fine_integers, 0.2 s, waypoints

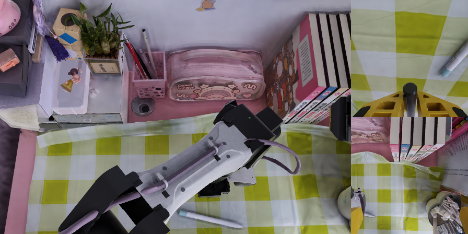R 274 -270 305, 44 3 -90, 1 -100 -3, 94. L 239 -14 72, -1 28 -96, -100 -10 -2, 10. Camera 61 31 813, 39 -1 -92, -2 -100 0
27402,-26964,30501,-30286,-52,-7028,9400,23893,-1424,7171,-21665,19603,2962,991

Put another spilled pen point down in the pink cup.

27399,-26951,30524,-30280,-58,-7041,9400,24067,-1416,7606,-21660,19534,2803,0
